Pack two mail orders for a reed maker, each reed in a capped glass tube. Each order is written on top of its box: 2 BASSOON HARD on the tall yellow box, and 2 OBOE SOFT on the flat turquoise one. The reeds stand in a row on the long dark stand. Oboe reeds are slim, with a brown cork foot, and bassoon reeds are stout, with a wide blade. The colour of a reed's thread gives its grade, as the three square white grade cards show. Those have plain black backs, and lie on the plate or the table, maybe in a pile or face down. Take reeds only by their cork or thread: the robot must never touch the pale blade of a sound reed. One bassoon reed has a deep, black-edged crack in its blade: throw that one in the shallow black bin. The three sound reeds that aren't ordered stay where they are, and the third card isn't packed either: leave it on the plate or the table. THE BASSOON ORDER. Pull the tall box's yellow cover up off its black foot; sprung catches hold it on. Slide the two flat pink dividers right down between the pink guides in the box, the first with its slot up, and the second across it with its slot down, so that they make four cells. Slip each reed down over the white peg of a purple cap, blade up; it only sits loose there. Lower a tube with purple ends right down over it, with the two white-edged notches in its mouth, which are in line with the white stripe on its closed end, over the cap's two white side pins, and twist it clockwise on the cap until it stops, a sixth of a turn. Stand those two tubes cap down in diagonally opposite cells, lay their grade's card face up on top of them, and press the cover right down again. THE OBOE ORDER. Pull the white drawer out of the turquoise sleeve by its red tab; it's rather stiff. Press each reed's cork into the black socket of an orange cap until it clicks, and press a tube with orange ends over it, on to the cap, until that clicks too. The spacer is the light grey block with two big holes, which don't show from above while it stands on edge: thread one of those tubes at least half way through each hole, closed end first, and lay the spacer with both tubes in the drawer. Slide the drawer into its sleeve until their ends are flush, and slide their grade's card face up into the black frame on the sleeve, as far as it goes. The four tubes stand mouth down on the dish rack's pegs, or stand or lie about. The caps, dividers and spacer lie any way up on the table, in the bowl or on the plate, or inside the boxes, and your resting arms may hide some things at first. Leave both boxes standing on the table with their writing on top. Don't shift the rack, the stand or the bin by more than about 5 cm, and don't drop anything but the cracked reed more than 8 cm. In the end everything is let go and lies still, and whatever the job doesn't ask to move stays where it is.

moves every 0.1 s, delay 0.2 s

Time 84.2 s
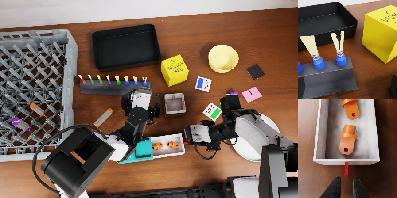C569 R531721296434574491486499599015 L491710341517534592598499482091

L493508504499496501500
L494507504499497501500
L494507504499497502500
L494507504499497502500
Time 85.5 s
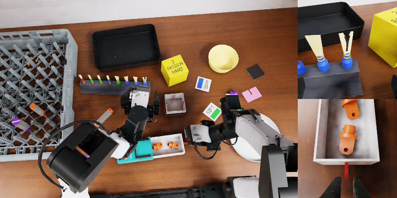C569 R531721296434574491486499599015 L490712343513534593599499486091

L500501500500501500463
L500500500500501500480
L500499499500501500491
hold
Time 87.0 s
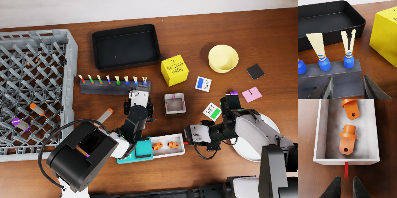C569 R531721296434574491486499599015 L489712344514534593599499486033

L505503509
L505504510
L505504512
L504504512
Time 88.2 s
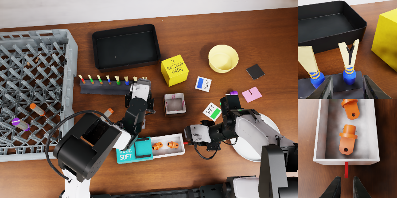C569 R531721296434574491486499599015 L490715351515534593599500484033

L502504507
L503503505
L502503504
L502504504
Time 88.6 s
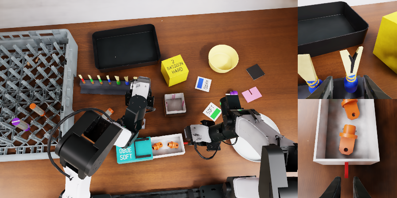C569 R531721296434574491486499599015 L490715353515533593599499484033

L502504504
L502504504
L502502502
L501501501
hold
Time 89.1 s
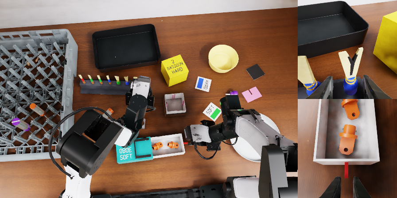C569 R531721296434574491486499599015 L490716354515534593599499484033

hold
hold
L500501500500500500468
L500501500500500500468
L500501500500500500488
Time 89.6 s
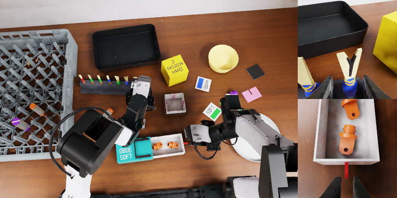C569 R531721296434574491486499599015 L491716354516534593599499483013

L499501500500499500488
L499500500500499500488
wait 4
L501493501
L501485502502500499490
L501483501
L501480501
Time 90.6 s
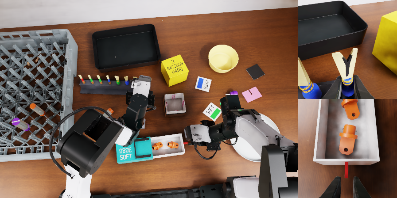C569 R531721296434574491486499599015 L491716354516534593599499483013

L502478501
L502475502503500498490
L502473502504500498490
L502470502504500497490
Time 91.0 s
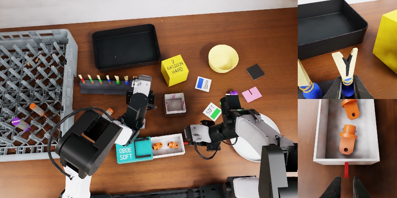C569 R531721296434574491486499599015 L491716354515536592599500483013

L502466503504500497490
L503462504505500497490
L504453505506500496490
L504447506507501496490
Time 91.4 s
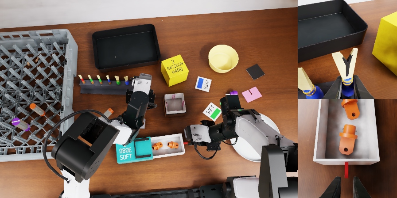C569 R531721296434574491486499599015 L491713354515537591599501483013

L508445510507501496490
L512446514506501497490
L514457521503502499490
L515464525501502500490
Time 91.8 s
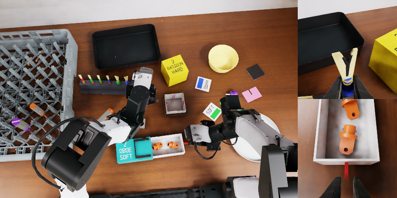C569 R531721296434574491486499599015 L493703357516537592599501483013

L513471533500502500490
L510481539498502501490
L503495542495503502490
L499501541494503502490
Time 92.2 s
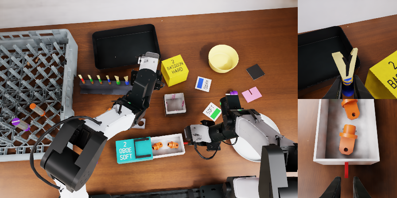C569 R531721296434574491486499599015 L497695367515539591599502483013

L499499535496503501490
L496495534497503499490
L493496535496504499490
L491496534497503499490
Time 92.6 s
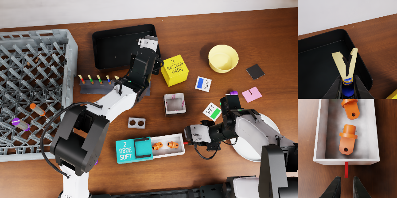C569 R531721296434574491486499599015 L495697380513547587598504483013

L487495534498503499490
L485495533498504499490
L486494530499504499490
L481499528498503499490
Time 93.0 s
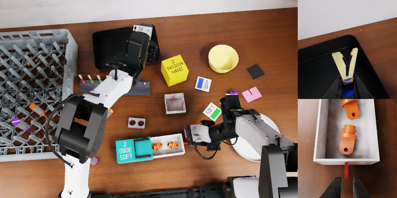C569 R531721296434574491486499599015 L489698392513552585599503483013

L478504525497503499490
L480506521497503499490
L480515515497503499490
L482521509496503499490
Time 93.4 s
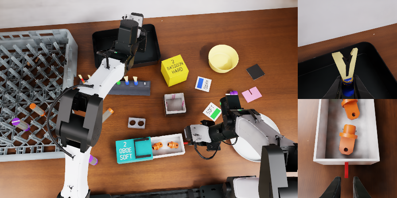C569 R531721296434574491486499599015 L480700401512555582599502484013

L484525505495504499490
L486523504495503499490
L493512503498503499490
L498508502499503499490
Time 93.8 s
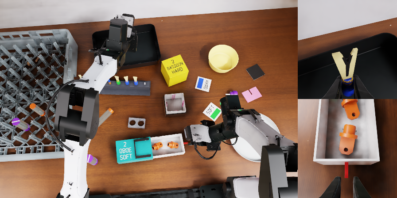C569 R531721296434574491486499599015 L472709403513560579599501484013

L501506500499503499490
L500509499
L498510499499502500490
L497510498
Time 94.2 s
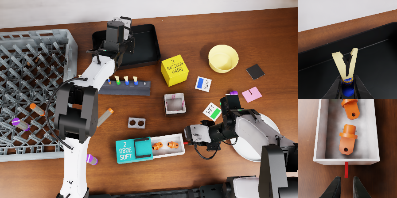C569 R531721296434574491486499599015 L471713403513562577599500483013

L498512497
L498513496498502500490
L498517494496502500490
L497519493496502500490
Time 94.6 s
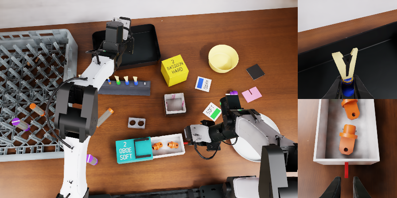C569 R531721296434574491486499599015 L470713403513561578598501483013

L498517494496502500490
L499514494497502500490
L500511494497502500490
L500510494
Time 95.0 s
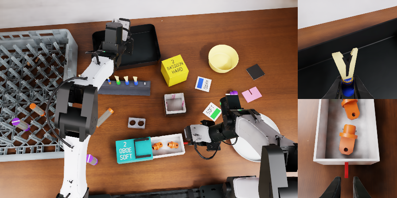C569 R531721296434574491486499599015 L470715403513562577598501483013

L500509494
L500509494
L500509495
L500506496
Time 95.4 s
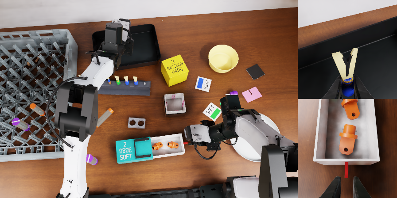C569 R531721296434574491486499599015 L470716403514563576598500482013

L500503498
L500502499
hold
hold
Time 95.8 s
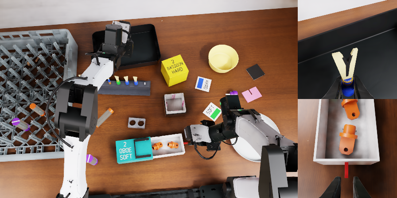C569 R531721296434574491486499599015 L470718402515564575598500481013

L499500500500499500540
L500500500500499500540
L500500500500499500540
L500500500500499500530
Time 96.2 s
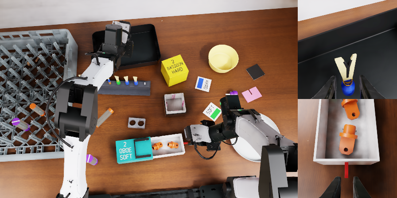C569 R531721296434574491486499599015 L470718402515564575598500481051

L500500500500499500521
L499500500500499500507
hold
hold
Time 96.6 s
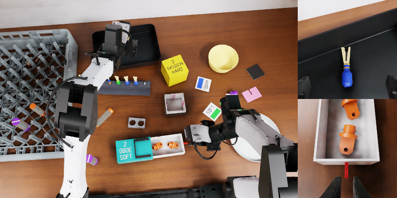C569 R531721296434574491486499599015 L470718402515564575598500481080

hold
L499485494
L499470489501501500500
L505453483502501498500
L512429484506501497500
L512428494508501496500
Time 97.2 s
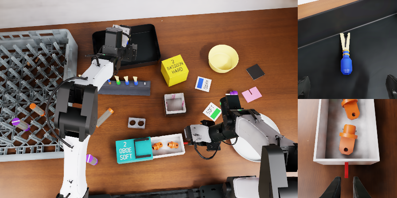C569 R531721296434574491486499599015 L469722396514570570598500481081

L511431485506500497500
L510442471501499497500
L511447462499499497500
L513446463500498497500
